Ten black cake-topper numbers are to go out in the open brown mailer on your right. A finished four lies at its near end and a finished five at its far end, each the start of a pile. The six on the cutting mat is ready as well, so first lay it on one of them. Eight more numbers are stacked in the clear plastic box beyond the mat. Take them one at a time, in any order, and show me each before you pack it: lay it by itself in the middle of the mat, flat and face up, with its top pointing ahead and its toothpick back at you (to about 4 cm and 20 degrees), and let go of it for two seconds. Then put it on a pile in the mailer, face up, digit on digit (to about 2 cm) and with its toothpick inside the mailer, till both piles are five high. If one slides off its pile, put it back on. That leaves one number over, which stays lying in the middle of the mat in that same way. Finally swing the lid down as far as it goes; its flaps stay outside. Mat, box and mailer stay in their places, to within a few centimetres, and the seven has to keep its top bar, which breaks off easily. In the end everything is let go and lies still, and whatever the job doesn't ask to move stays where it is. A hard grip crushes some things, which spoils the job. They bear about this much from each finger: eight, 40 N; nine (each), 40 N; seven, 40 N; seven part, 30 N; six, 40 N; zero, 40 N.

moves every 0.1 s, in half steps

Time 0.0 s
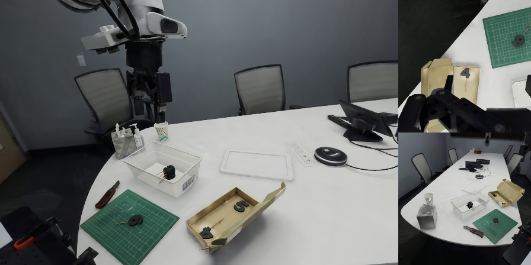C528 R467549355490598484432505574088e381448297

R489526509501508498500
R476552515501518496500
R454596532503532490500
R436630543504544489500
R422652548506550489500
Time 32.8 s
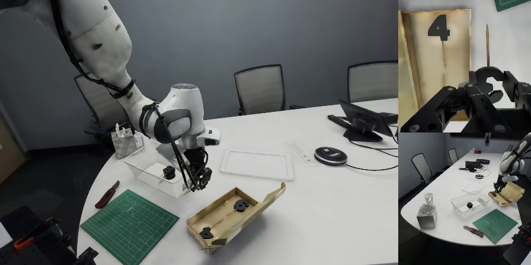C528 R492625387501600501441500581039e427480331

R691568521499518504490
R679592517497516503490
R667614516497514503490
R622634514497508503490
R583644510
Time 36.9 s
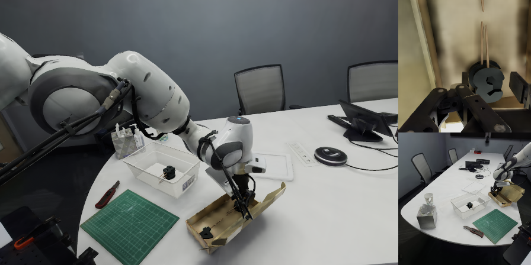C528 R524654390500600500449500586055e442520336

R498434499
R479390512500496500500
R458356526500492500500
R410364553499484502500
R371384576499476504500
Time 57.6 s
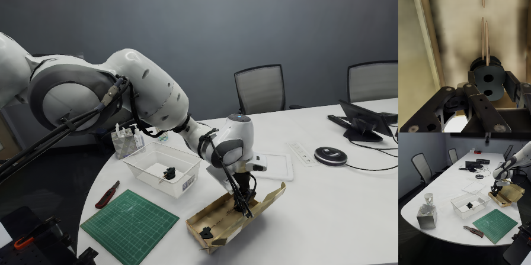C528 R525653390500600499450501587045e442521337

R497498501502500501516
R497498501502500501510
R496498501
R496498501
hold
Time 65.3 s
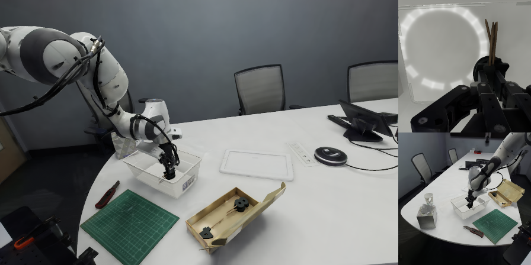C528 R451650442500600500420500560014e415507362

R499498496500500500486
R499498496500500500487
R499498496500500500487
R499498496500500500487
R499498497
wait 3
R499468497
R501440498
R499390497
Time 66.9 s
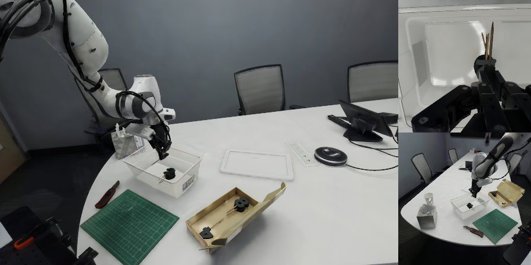C528 R447625432501600499420501559013e409483352

R402484328499494504490
R402496328501494503490
R405496331504492501490
R411492337504492499490
R423518352503492497490
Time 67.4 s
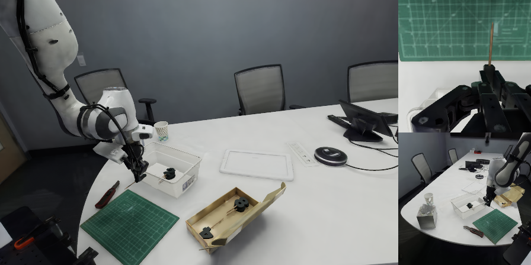C528 R429627400498600498418499557013e405470342

R431546367504492495490
R449590402504494495490
R459626437
R476638476
R491642503
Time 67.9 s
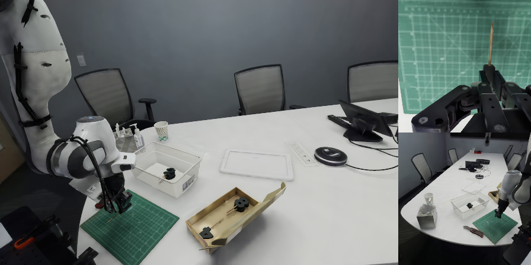C528 R418643379499600499416500555013e404475347

R502616520
R512592533
R515564538
R515544538
R512530535
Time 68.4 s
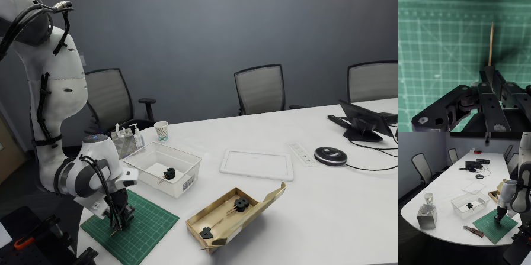C528 R418655378499600498416500554013e407487356

R510522535
R509516532
R507516532
R507514530
R505514529
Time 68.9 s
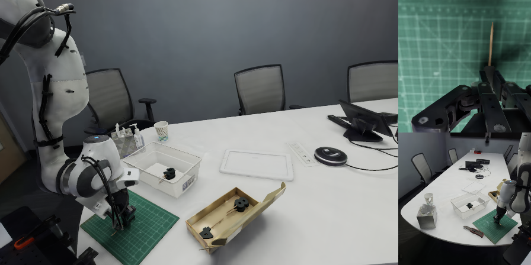C528 R419656379500600499416500554013e407488357

R505514525
R503512516
R502508507
R501504503
hold
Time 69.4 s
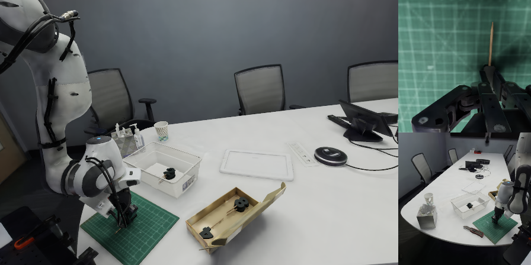C528 R419658382501600500416501554013e407490359

hold
R499496497
R499496497
R499496497
R499496497
R499496497
R499496497
R499496497
R499496497499500502540
R499496497499500502540
R499496497499500502540
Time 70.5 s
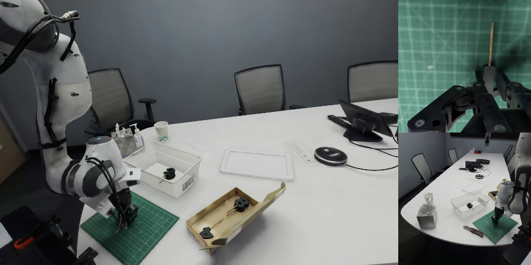C528 R419658382501600500416501554028e407490359

R499496497499502502536
R498496499499502502527
R498496499499500502518
R496496501500500500509
R496498499
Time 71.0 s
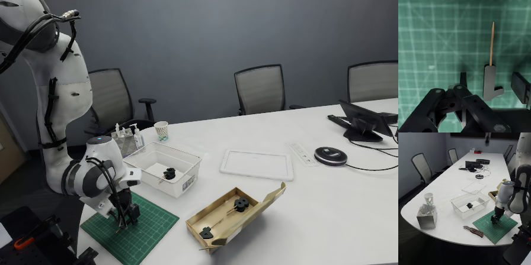C528 R420658382500600500416500555059e408490358

R496498499
hold
hold
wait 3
R502504501
R502506501
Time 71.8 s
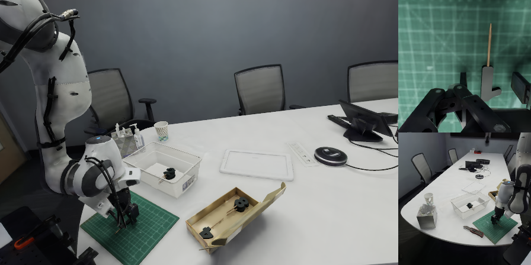C528 R419657382500600500416500554059e407490358

R503506499
R504506499
R504508499
R504506499
R504506499
R504506499
R504506499
R504506499
R503506499
R502506501
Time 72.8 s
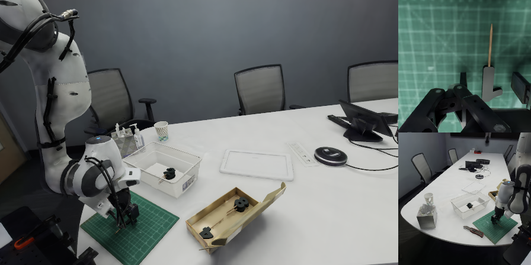C528 R419658382500600500416500555059e407490358

R502506501
R501504503
R503504505
R503502505
R501502503
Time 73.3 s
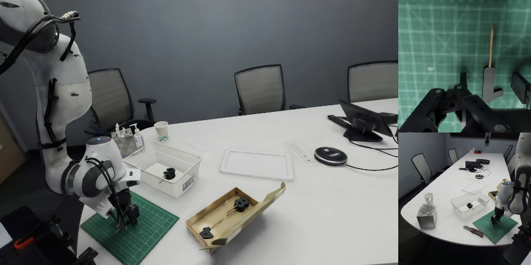C528 R419658382500600500416501555059e407490359

hold
hold
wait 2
R499498502502500501460
R499498502502500501460
R499498502502500501460
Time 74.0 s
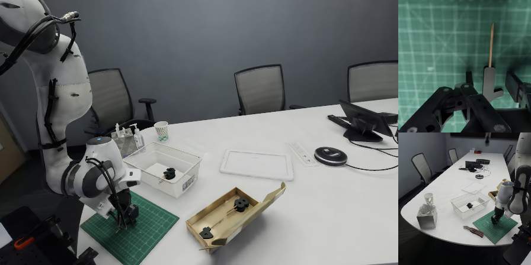C528 R419658382500600500416501555042e407491359

R500500500500500500460
R500500500500500500463
R500500500499500502473
R500500500499500502482
R500500500499500502487
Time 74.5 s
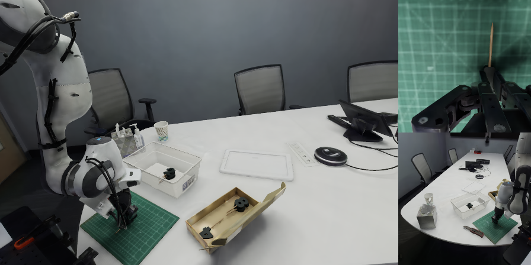C528 R419658382500600500416501555013e407491359

R500500500499500502487
R500500500499500502487
hold
hold
hold
hold
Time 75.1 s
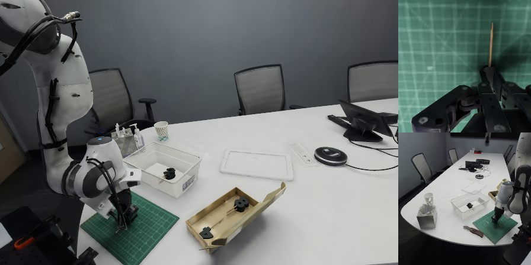C528 R420658382500600500417500555013e408490358

R499470497
R499442497500500500490
R501388498500504500490
R504342495
R537324491498510499490
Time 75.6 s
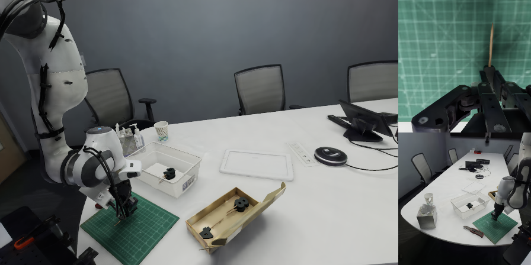C528 R421648384500600500417500556013e407482352

R569320486498514499490
R614360484500516500490
R641402484501518498490
R657442489500518500490
R661470503500518500490
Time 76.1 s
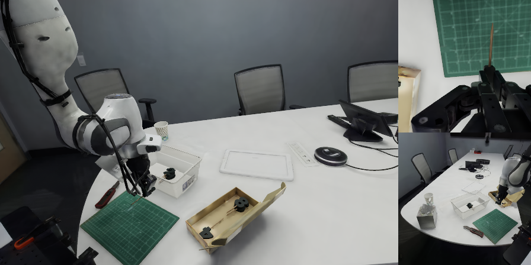C528 R446626382501600499424501565013e410467332

R663488516501518503490
R664500525501518503490
R667516528501518503490
R669528531501518503490
R671542531501518503490
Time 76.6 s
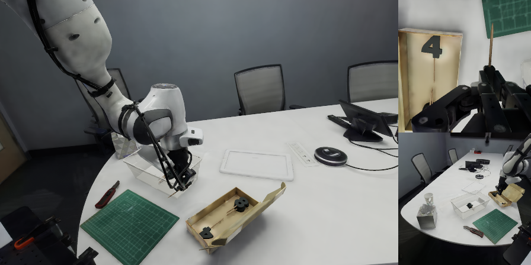C528 R478623383501600499432501573013e421474329

R672552532501518503490
R674560533501518503490
R677564531501516503490
R672580532501516503490
R667594530500514500490
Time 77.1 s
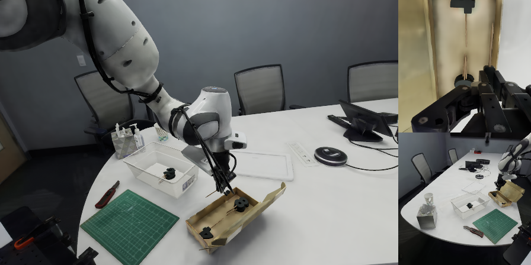C528 R510630385500600500440500580013e435491331

R627612530500510500490
R590624529
R550612527
R526590523
R515560519
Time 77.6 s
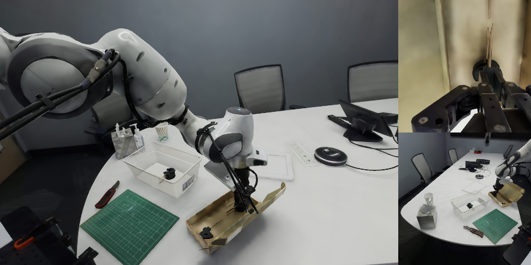C528 R523647387499600500443500582013e442513334

R509538518
R504522514
R500514513
R496512511
R494512511
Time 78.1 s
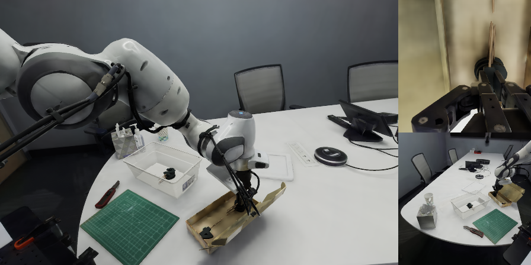C528 R525649388500600500443500582013e443517334

R493514510
R493514510
R493512508
R499508504
R502504501
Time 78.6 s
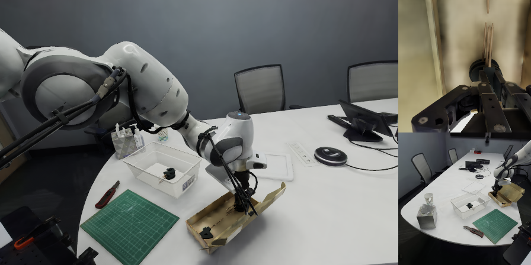C528 R523651389500600500443500582013e442518335

hold
R503498497
hold
hold
hold
hold
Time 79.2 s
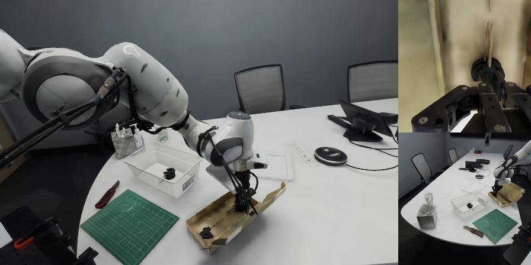C528 R524651389500600500443500582013e442518336

R498500499500500500521
R498500499500500500521
R498500499500500500520
R498500499500500500512
hold
